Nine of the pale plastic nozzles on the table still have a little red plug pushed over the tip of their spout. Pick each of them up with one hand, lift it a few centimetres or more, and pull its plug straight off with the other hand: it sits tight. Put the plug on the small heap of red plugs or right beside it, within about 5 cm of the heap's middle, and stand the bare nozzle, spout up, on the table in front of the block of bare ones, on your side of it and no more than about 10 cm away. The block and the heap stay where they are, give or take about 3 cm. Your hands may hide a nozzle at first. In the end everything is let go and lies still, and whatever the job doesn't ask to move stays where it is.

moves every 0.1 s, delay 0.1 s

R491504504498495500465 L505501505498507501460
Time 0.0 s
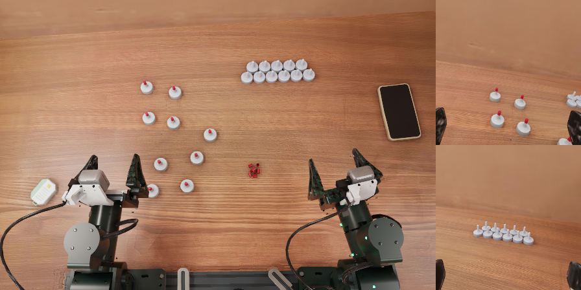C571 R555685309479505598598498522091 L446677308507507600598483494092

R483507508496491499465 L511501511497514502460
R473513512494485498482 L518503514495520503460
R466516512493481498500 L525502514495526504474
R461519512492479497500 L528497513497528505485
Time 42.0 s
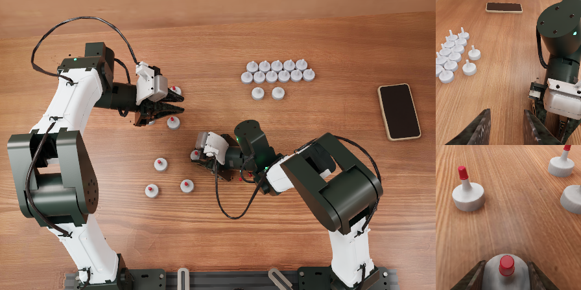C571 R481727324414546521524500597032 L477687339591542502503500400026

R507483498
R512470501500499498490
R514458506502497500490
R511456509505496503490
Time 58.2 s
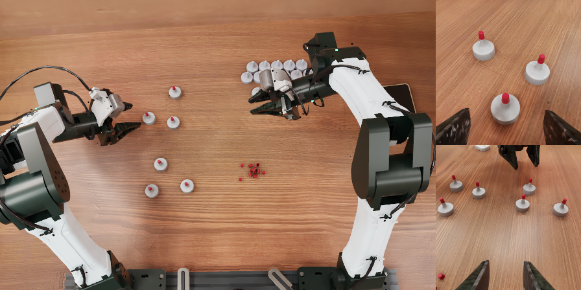C571 R515697343411544490489499599027 L445713346578550538543501410056

R499502495497500502500 L501502502500500496500
R499500496497500502500 L500500501500500496500
R499500497 L500497501501500497500
R499500497 L500496501501500497500
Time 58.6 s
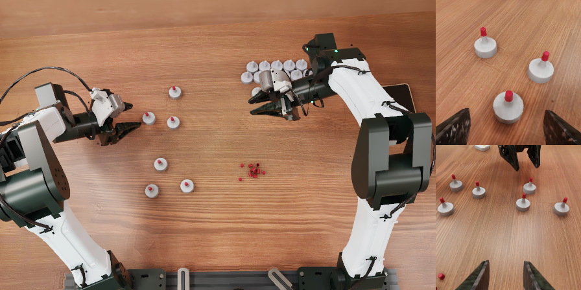C571 R515698343411544490489499599027 L445714346578550538544500410056

R499500497 L500497501501500497500
R499501497 L500496502501500497500
R499501497 L500496501501500497500
R499500497 L500497501501500497500
R499500497 L500497501501500497500
R499500497 L500496501501500497500
R499500497 L500496501501500497500
R499500497 L500496501501500497500
R499501497 L500497501501500497500
R499502497 L500497501501500497500
R500502497 L500497502501500497500
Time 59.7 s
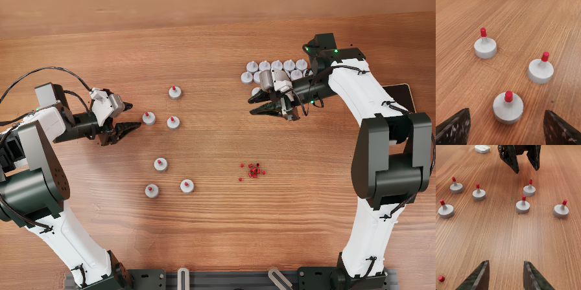C571 R514697343410542490489499599027 L445714346579549538543500410056

R500503497 L500497501
R500503497 L503505503
R500503497 L507512505
R500503498 L512521503498500497500
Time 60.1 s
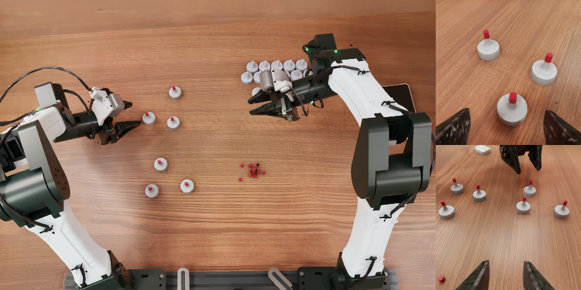C571 R514697343410542490489500599027 L444715348578548540544504410056

R500502498 L517527500496500496500
R500502499 L516526500496500496500
R500502499 L514524500495499496500
R500502499 L511519500496499497500
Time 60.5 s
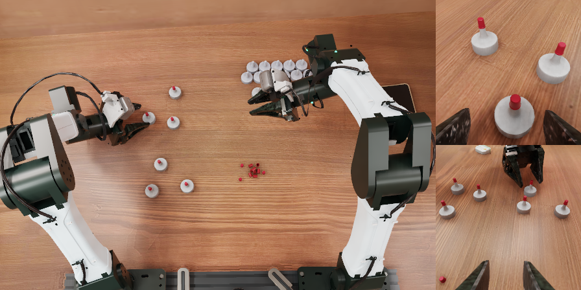C571 R514698343410542490489500599027 L449723349579547539543503410056

R500501499 L510516499496499497500
L506511498496499498464
L504507497496500498464
L502507497497500499483
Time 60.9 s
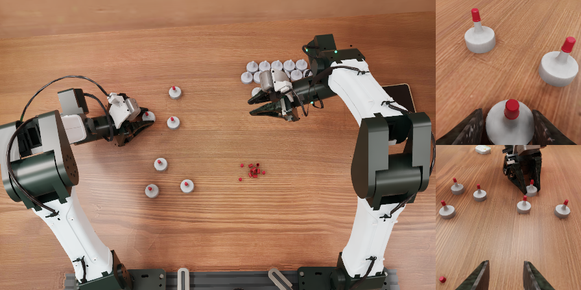C571 R514698343410542490489500599027 L451726349579546539544502410032

L501507497497500499489
L502507497497500499489
L501507497497500500489
L504494496497500500490
L506482496
L510464496498502500490
L512449499501504501490
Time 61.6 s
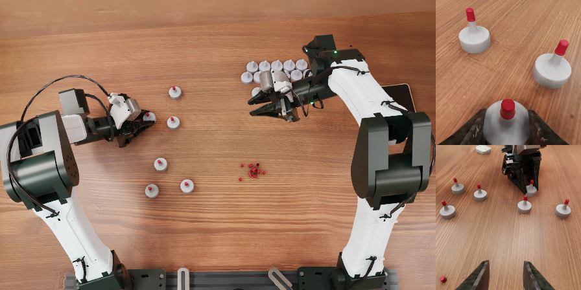C571 R514698343410542490489501599027 L453724347581547535543494410032

L518443503505506502490
L523445507508507502490
L530458505508508502490
L534468502507507502490
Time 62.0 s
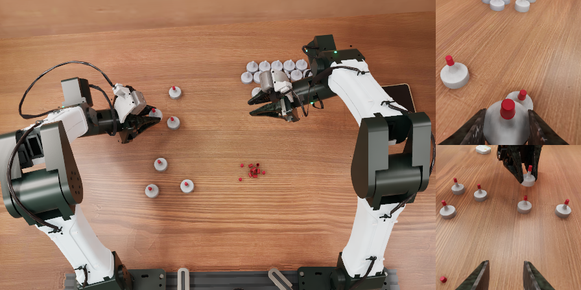C571 R514698343410542490489501599027 L461711345583547530536495407032

L536477500505507501490
L537482497503506501490
L537487493501505501490
L537489492501505501490
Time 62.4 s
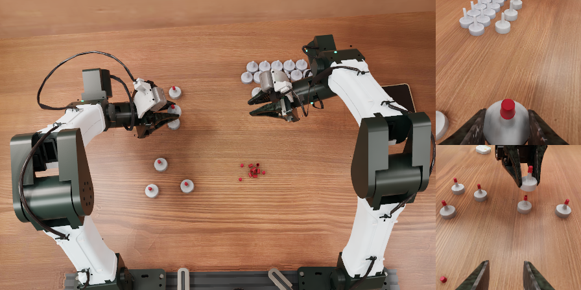C571 R514698343410542490489501599027 L474708344585547523527498404032

L537488493501505501490
L537488494501505500490
L537488494501504500490
L537488493500504500490
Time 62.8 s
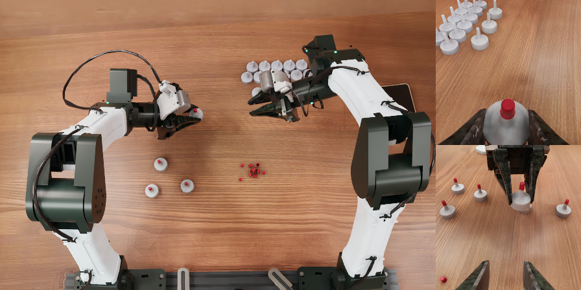C571 R514698343410542490489501599027 L488707341587547516519499402032

L536489493500504501490
L533489495501504501490
L524489499
L519491502502501501490
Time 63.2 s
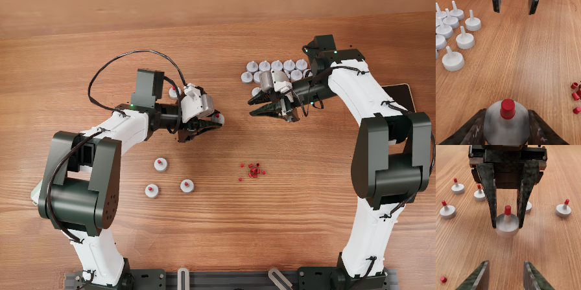C571 R514698343410542490489501599027 L499707338588547509512497401032

L516494504502501501490
L515495505
L514496507503501500490
L509496508
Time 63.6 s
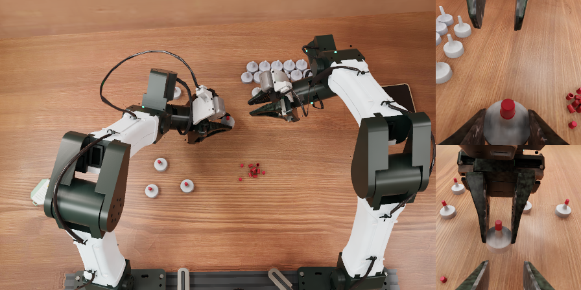C571 R514698343410542490489501599027 L504707336588547508510497401032

L507499509
L507500509
L508502509
L508503509
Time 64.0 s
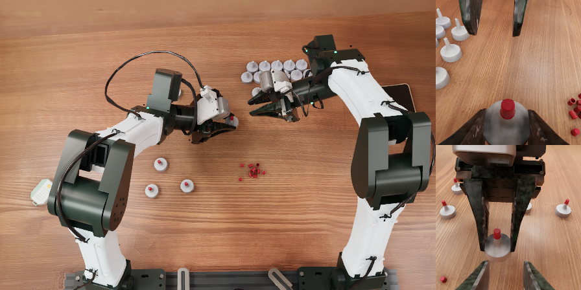C571 R514698343410542490489501599027 L506708337588547507510498400032

L507503509
L504501508
L503498508
L502497508
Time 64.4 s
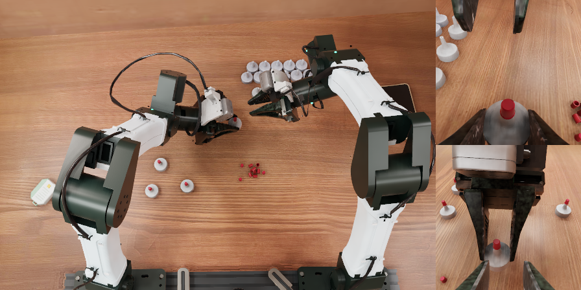C571 R514698343410542490489501599027 L507710337588547507510497401032

L502496508
L502497508
L502497508
L502497508
L502497508
L502497508
L502497506
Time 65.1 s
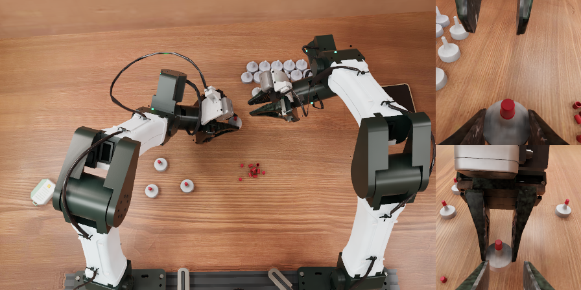C571 R514698343410542490489501599027 L508709338588547508510498401032

L501497504
L500499502
L500499502
L500499502
L500499502
L500499502
L500499502
hold
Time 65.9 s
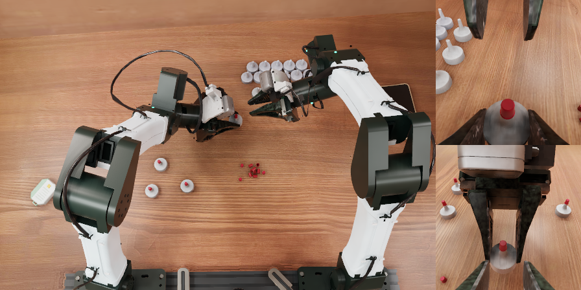C571 R514698343410542490489501599027 L508709339588547509510499401032

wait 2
R493504498
R487507496
R486506496500499500500
R487502496
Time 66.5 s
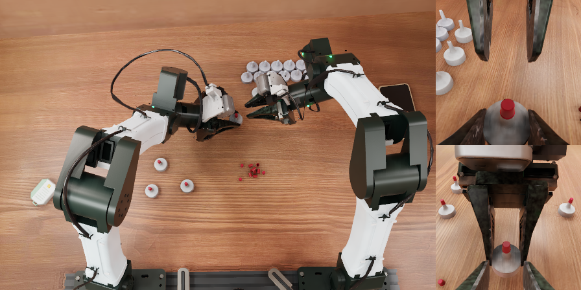C571 R511701341410542488488502599027 L508709339588547509510499401032

R490501500
R491502499501500500500
R492500499
R494498500
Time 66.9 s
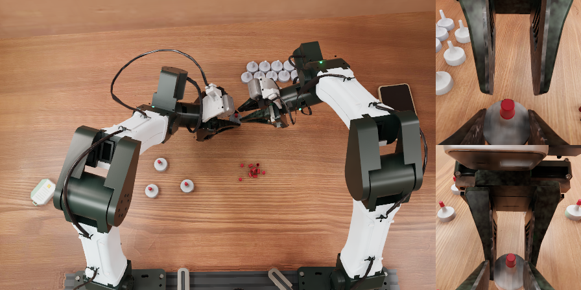C571 R508703340410542487487503599027 L508709339588547509510499401032

R494499501
R494500501502500500500
R493500501
R495500501
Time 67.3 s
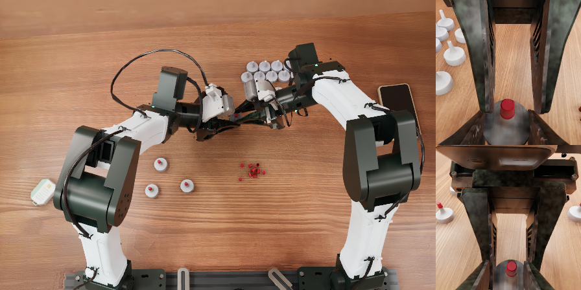C571 R506704340410542487487502599027 L508709339588547509510499401032

R497499501
R499498501
R499498501
R499498501
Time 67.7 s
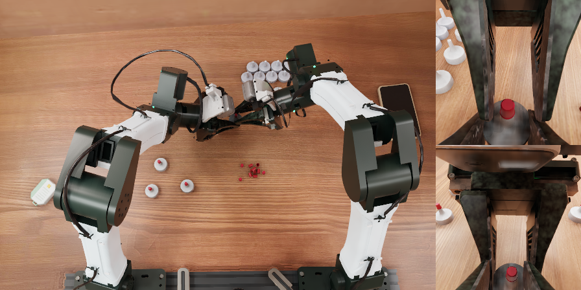C571 R506704340410542487487503599027 L508709339587548509511499401032

R499498501
R499498501
R499498501
R499498501
R499498501
R499498501
R499498501
R499498500
R499498500 L501498499
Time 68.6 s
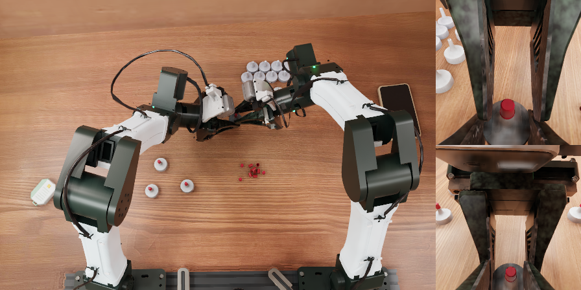C571 R506704340410542488487502599027 L508709339587548509511499401032

R499498500501499499474
R499498500501499499474
R500497501501499499491
R500497500501499500494
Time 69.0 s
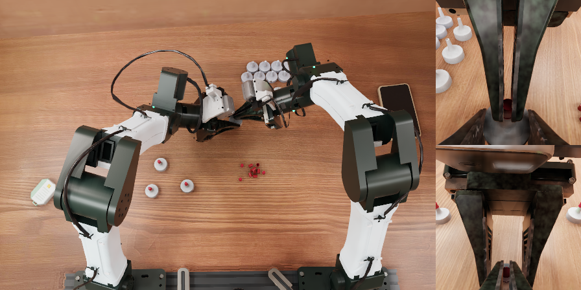C571 R506704341410542488487501599007 L508709338587548508510498401032

R499497500501499500494
R499498500501499500494
R502486501 L497504501
R504475501 L495510500
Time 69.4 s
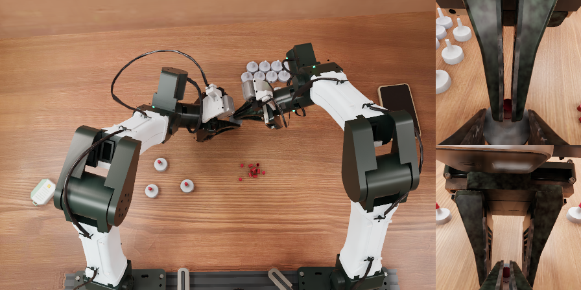C571 R506704340410542487487503599007 L508709338588547508510498400032

R506462503 L493517500
R506451504504499501494 L489526499
R507441505506499503494 L485532499498497505490
R507432506507500506494 L480539500496495508490
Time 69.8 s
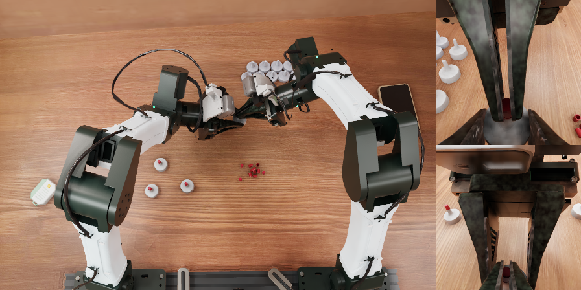C571 R508699339414547483486509599007 L511705337592539504503502400032

R505439508509501508494 L478543502495492510490
R514457499511502506494 L484533509496491507490
R525475488508503502494 L495522517497491504490
R529492479506505500494 L498520525496488504490
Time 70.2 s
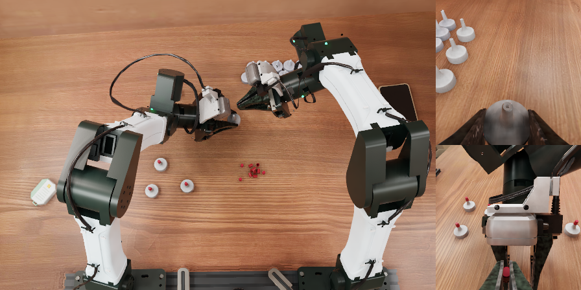C571 R511687337411543486487506599007 L507713342589544512512503401032

R526504475506506499494 L500518532495486503490
R520515474505507497494 L503516536495484503490
R517521475503508496494 L504518536494483502490
R516524476501509495494 L504525531494484503490
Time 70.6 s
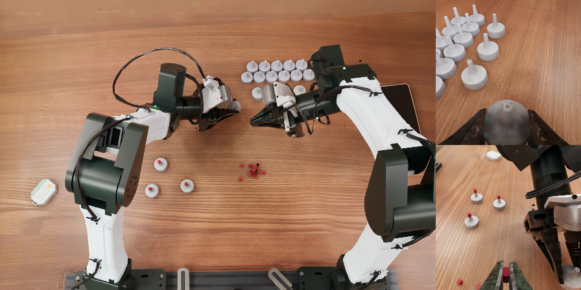C571 R515692328411544492492501600007 L508715353587544523523504403032

R517525476499509495494 L506530527493485503490
R517526477499509494494 L506531523494489503490
R516527478500510494494 L506528521495492502490
R515528478500510494494 L505522517496495502490
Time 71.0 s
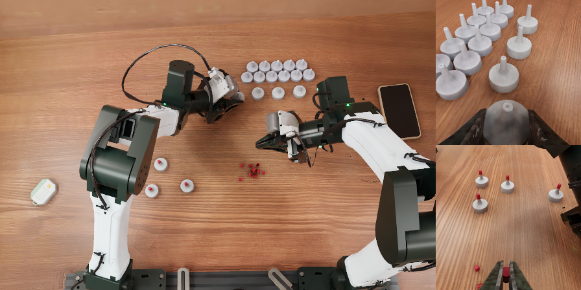C571 R519704318412548500500500600007 L511722362584546530533501406032

R516528478498510494494 L504518514497496502490
R514530481498510494494 L503514508498498502490
R511533484499510494494 L501513502497498502490
R506533490499510495494 L499513499497498502514
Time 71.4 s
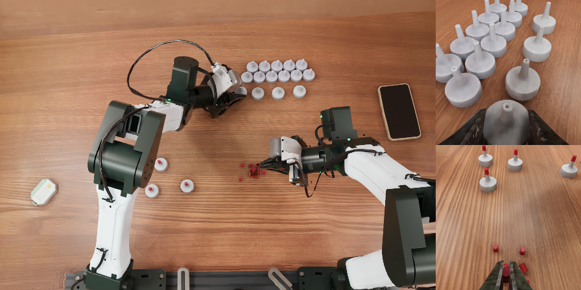C571 R522715310414551507508499600007 L512723365584545531534501406033

R501532494497509495494 L499513499497498502512
R499527500496507496494 L499513498497498503507
R496526500494505496494 L499513498497498503500
R499519500495503497514 L500498501501499502500
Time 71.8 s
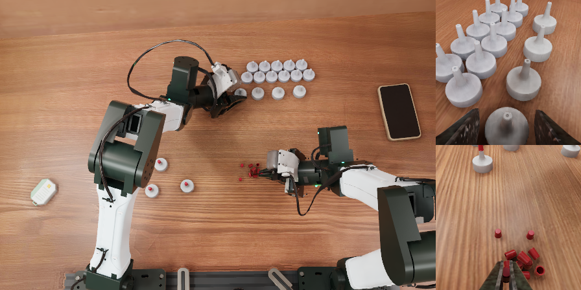C571 R521722309416552512513498599007 L512723365583545531535501406042

R501511501496503497511 L502483504504499501500
R503505502498502498508 L502479505504499500500
R503503503 L503464507507499499500
R503503503 L504450508510499498500
